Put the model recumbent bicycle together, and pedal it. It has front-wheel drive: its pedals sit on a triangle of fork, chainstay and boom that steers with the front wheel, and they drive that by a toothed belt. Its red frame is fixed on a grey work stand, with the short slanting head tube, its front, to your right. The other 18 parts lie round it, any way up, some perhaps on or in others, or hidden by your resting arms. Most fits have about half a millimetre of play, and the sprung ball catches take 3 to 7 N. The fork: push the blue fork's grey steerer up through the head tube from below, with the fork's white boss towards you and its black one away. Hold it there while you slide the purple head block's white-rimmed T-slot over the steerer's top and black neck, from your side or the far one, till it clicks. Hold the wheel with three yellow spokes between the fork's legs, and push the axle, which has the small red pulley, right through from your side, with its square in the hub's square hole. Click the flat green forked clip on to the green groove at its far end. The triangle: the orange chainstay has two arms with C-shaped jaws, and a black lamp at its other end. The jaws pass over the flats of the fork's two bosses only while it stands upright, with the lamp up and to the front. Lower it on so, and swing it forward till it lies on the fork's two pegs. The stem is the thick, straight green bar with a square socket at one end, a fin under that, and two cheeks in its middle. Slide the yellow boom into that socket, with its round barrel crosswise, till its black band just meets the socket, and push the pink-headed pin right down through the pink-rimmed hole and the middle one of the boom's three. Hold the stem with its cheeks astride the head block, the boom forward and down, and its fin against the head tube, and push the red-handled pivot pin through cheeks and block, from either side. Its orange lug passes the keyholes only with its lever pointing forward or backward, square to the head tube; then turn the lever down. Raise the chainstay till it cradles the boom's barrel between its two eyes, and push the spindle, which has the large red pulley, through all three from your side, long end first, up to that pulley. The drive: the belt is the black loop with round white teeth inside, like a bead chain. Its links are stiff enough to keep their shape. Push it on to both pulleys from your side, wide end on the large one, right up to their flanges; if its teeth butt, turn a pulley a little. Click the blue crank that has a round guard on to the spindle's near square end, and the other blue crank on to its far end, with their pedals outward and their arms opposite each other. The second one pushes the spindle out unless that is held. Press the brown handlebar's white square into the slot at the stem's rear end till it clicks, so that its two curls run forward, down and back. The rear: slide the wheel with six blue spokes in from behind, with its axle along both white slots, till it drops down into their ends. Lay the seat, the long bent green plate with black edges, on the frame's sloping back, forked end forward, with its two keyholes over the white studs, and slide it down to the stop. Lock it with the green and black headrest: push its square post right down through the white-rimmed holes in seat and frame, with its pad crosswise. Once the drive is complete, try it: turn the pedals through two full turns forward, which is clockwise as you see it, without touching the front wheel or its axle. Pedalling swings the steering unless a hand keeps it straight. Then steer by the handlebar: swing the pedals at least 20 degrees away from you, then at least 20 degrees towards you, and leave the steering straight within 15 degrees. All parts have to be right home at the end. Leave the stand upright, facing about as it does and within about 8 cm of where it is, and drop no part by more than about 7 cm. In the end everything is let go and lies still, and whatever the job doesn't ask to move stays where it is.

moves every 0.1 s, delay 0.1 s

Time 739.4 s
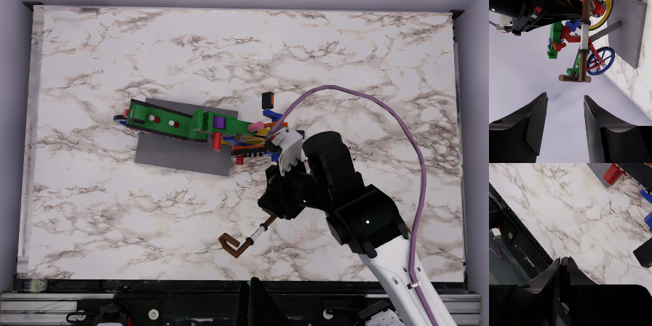C585 R509663247431571513565554554010 L505640212511542590465587464037

L494511509504497510500
L495510508504498510500
L496509507504498509500
L496508506504498509500
L496508506504498509500
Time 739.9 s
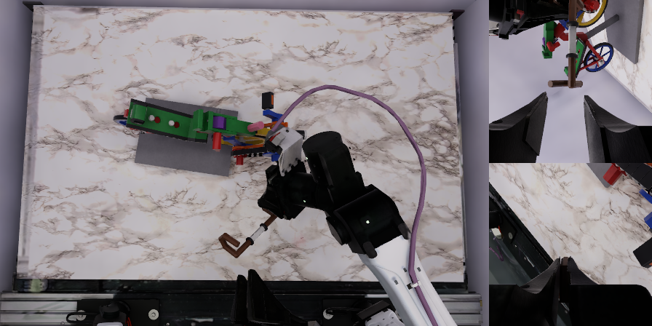C585 R509663247431571513565554554010 L504645215507542591461585464037

L496508506504498509500
L496505505504498508500
L496502504504499507500
L496499503504499506500
L495498503504499506500
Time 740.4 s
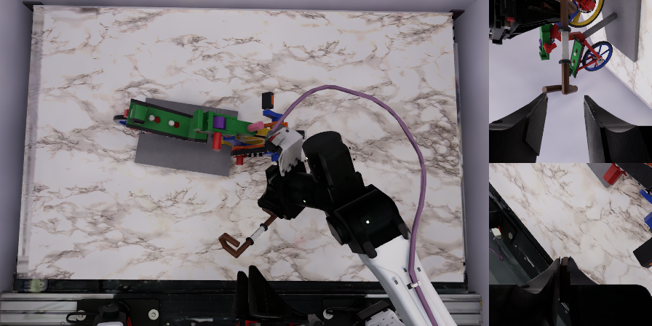C585 R509663247431571513565554554010 L504648215504542591459584464037

L495497503504499506500
L495497503504499506500
L496498503504500505500
L496498502503500504500
L497498501502500503500
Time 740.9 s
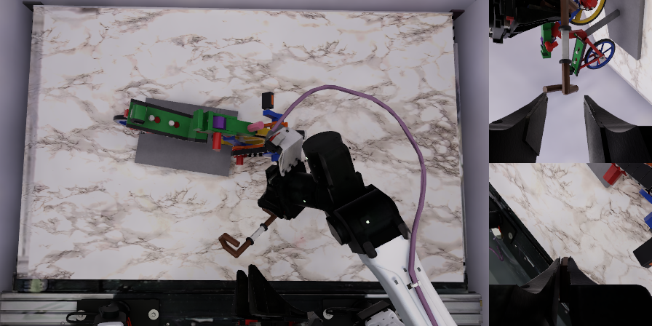C585 R509663247431571513565554554010 L503648216503539592457584466037

L498498501
hold
hold
hold
hold
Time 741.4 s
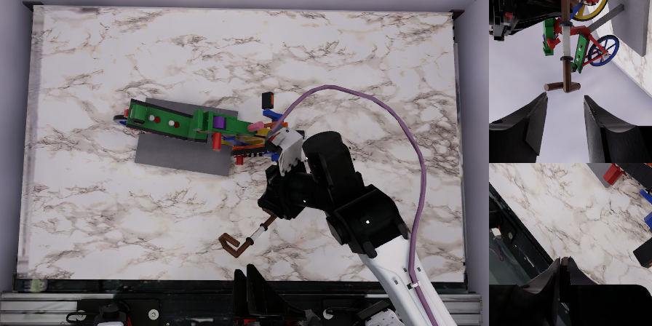C585 R509663247431571513565554554010 L503647216502538593456583467037

L501504508501500500489
L501507514502501500489
L501509519503501500491
L502506518503502499500
L504497514503503495500
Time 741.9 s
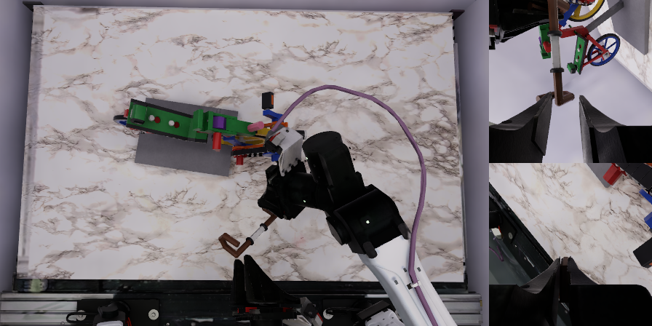C585 R509663247431571513565554554010 L502653221498536593450581468026

L504492511502503493500
L503490509502502493500
L502490510502501494500
L501492511501501495500
L500493510501501496500
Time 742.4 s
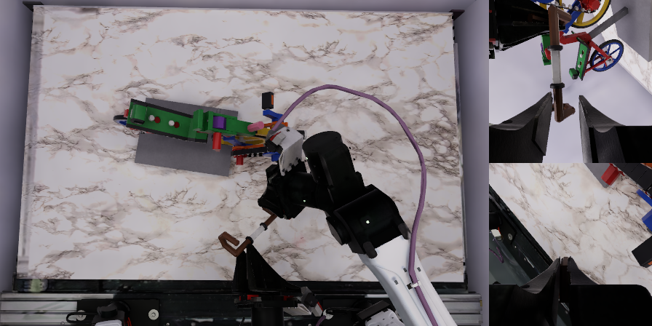C585 R509663248431571513566553553010 L503654224501535594451582470026

L499493508500501496500
L500492504500501495500
L500492501499501495500
L500493500499501495500
L499493500499501495500
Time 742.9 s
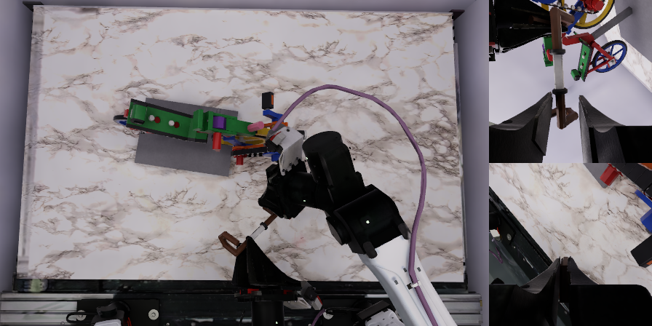C585 R509663248432572514566553553010 L503654226500533594451582471025

L499493500499501495500
L499494500499501495500
L500495500499501497500
hold
L502503499
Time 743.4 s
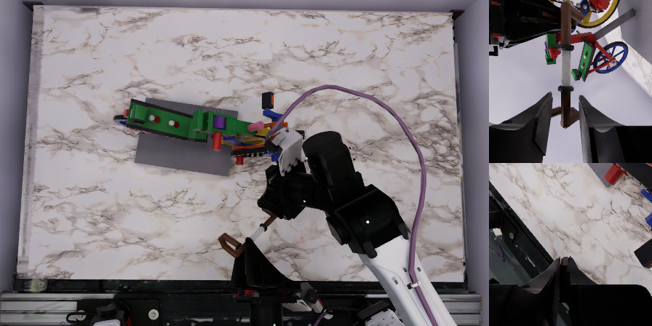C585 R509663247430571512565554553010 L503651227502533594455585472025

L501504499
L501504500
L501503500
L501502500
L500502500
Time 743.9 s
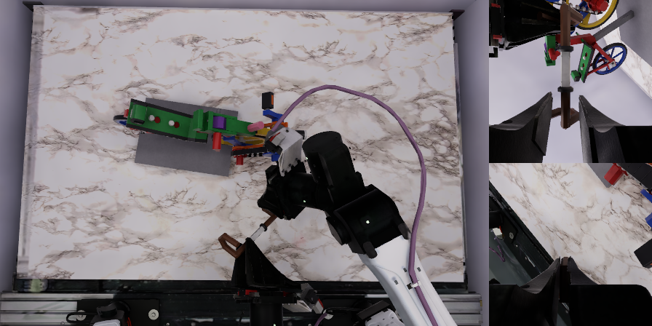C585 R509663247430571512565554553010 L503651227503534594455584471025

hold
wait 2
L501501500500500500475
L501501500500500500475
L501501500500500500485
L500501500500500500492
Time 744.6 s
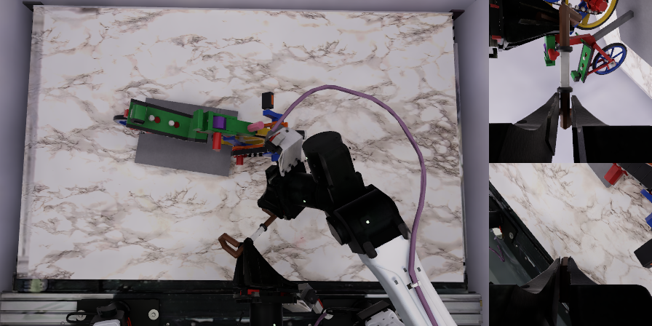C585 R509663247431571512565554554010 L503652227503534594454584471009

L500501500500500500492
L500501500500500500492
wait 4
R500500501500500500516
R500500501500500500516
R500500501500500500515
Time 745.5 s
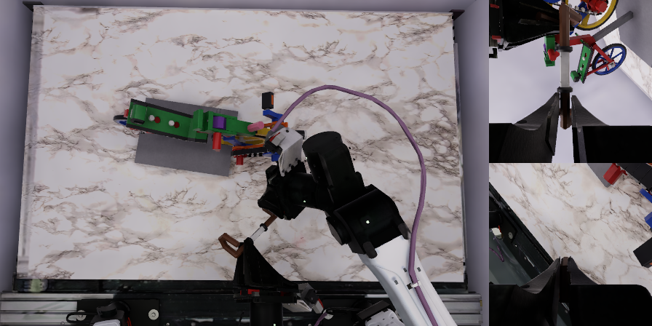C585 R509663247431571513565554554023 L503652227503534594454584471010

hold
hold
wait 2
R502497502
R505492503
R511481507
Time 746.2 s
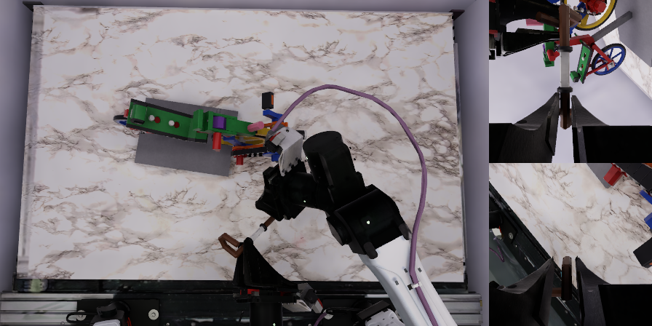C585 R509661248430571513565554554024 L503652227503535594454584471010

R517474511
R515482508497500499500 L498498498501501503492
R511494501495499499500 L496498496501502506492
R505507493493498499500 L494497493502504510492
R502510492494497499500 L492496491502505513492
